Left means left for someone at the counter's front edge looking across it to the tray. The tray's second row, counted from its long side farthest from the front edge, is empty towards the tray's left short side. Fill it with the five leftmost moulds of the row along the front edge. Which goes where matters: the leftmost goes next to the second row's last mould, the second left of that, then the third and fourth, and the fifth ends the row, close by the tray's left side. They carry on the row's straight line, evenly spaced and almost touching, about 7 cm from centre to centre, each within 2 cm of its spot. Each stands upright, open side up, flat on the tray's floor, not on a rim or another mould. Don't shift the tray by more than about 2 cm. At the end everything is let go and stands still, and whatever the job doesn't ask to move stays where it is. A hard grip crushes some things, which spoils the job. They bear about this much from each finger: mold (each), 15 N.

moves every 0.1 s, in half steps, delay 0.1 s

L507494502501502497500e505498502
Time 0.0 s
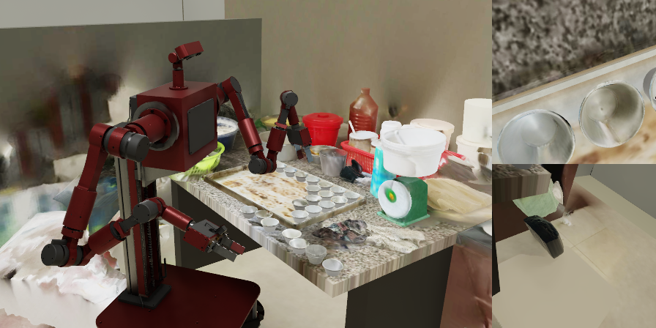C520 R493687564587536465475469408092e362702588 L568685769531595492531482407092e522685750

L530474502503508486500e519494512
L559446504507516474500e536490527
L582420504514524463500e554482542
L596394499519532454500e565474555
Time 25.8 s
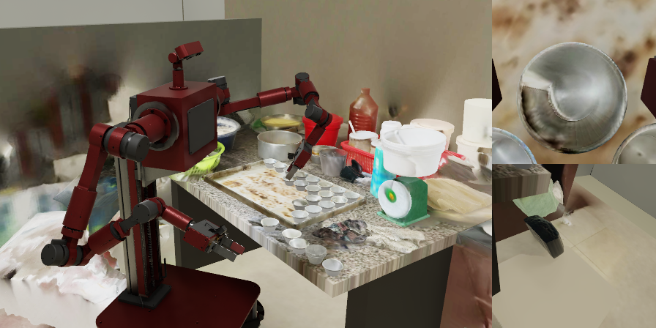C520 R493687564586536465475469408092e362702588 L546692743450586507515501599075e565604809

L493448475500496500500
L483468438501492497500
L477486402500488494500
L468494380498486494500
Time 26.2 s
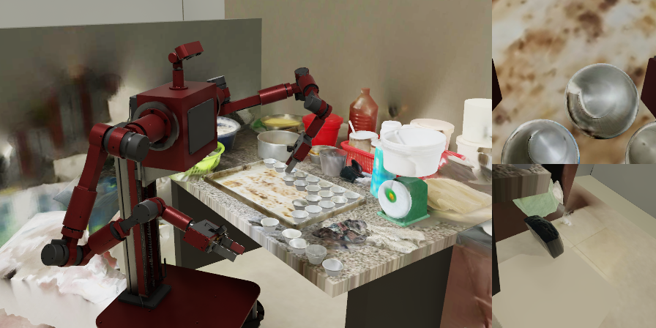C520 R493687564586536465475469408092e362702588 L543684734451587505510499600075e565598802

L464498368498484494500
L463500365500484494500
L463502365500486496500
L461502365500486496500
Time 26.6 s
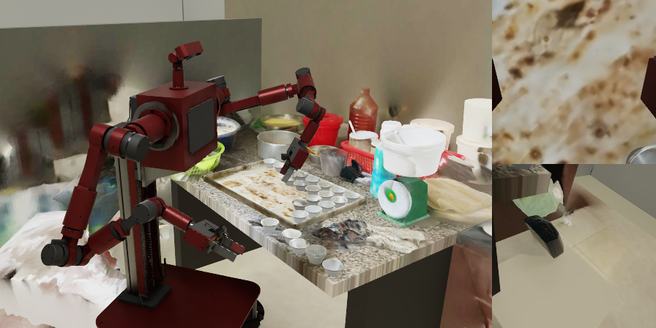C520 R493687564586536465475469408092e362702588 L536683705455589499497500600075e563595780

L461500365502484493500e464486379
L462500363502486493500e454490376
L462500363500486494500
L459502366500484496500
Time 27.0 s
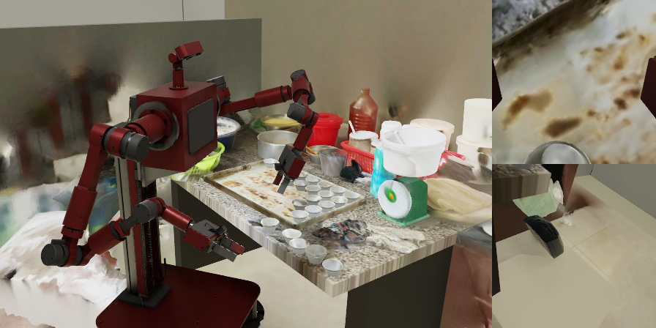C520 R493687564586536465475469408092e362702588 L529683675459591494485500599075e555594754

L458502364502484495500
L462504373502486495500
L464508385500488496500
L475514420501490497500
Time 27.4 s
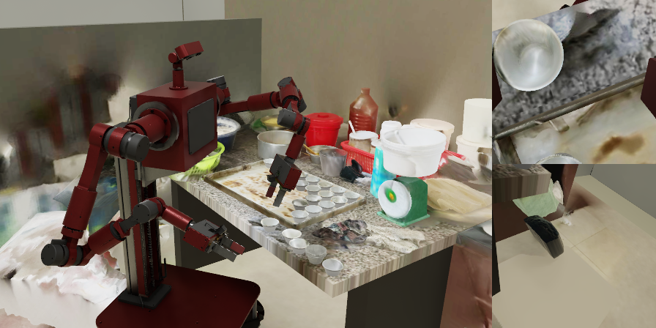C520 R493687564586536465475469408092e362702588 L522683647464593489472501596075e541597731

L481520454
L490518480
L498512494
L498506501
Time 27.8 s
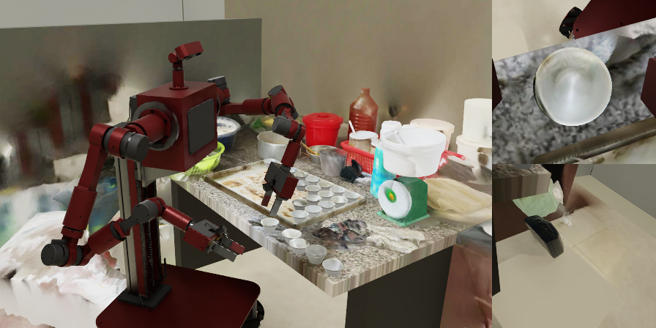C520 R493687564586536465475469408092e362702588 L518686638465593489469500595075e532603721

hold
hold
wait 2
L502510499499498498506
L504520500499498498506
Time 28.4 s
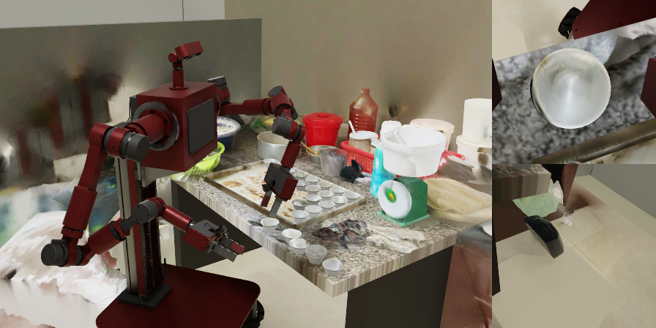C520 R493687564586536465475469408092e362702588 L518687638465593489469500595077e532604721

L504532500
L504544500
L502544499
L500540500
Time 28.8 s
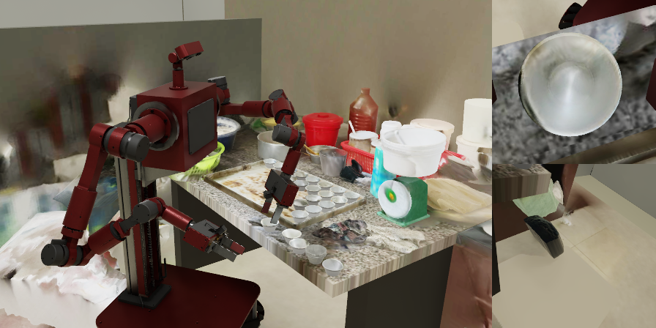C520 R493687564586536465475469408092e362702588 L519695638465593489469500595081e533607721

L498528501
L498516501
L500506500
hold
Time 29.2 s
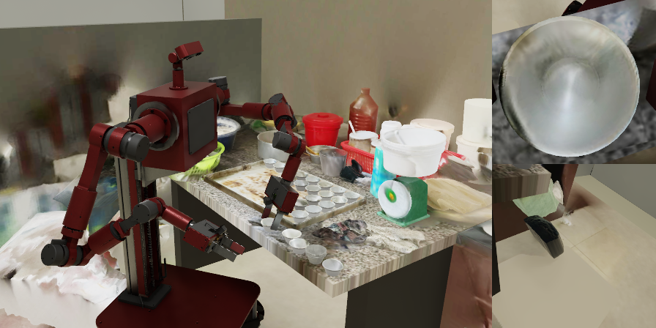C520 R493687564586536465475469408092e362702588 L519700638465593489468500595081e533611721

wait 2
L500500500500500500495
L500500500500500500495
L500502500500500500495
L500500500500500500495
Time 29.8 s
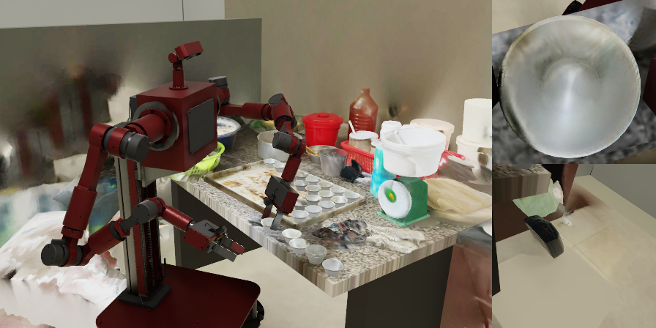C520 R493687564586536465475469408092e362702588 L519700638465593489468500595076e533611721

L500500500500500500495
L500500500500500500495
L500500500500500500495
L500500500500500500495
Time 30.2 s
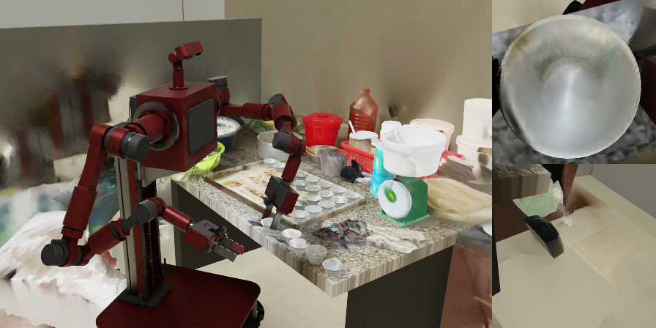C520 R493687564586536465475469408092e362702588 L519700638465593489468500595070e533611721

L500500500500500500495
hold
hold
hold
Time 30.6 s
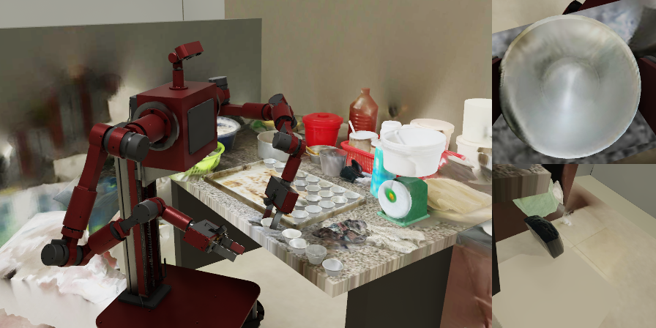C520 R493687564586536465475469408092e362702588 L519700638465593489468500595065e533611721

L500500500500500500495
L500500500500500500495
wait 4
L500500500500500500495
L500498500500500500495
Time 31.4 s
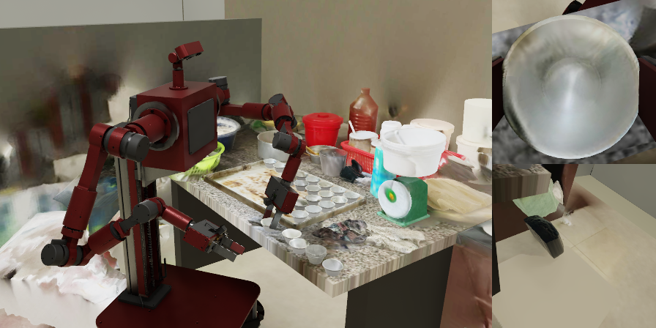C520 R493687564586536465475469408092e362702588 L519700638465593489468500595061e533611721

L500498500500500500495
L500500500500500500508
hold
hold
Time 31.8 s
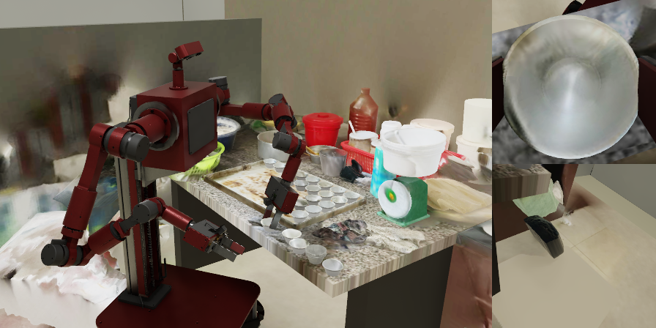C520 R493687564586536465475469408092e362702588 L519700638465593489468500595061e533611721

L500486500
L500472500
L503450501
L501436502
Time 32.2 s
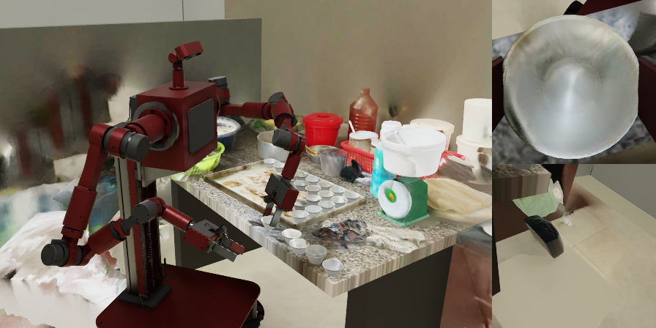C520 R493687564586536465475469408092e362702588 L519696638466593488469500595061e533608722

L504440528500504500500
L510450556500506500500
L516472596500510500500
L522490628500514500500
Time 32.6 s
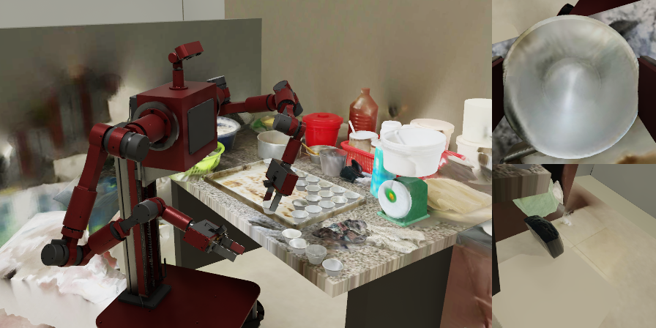C520 R493687564586536465475469408092e362702588 L519685648464593490473500596061e539598730

L527494642500514500500
L526498646500514500500
L523498647500516500500
L523498649500516500500
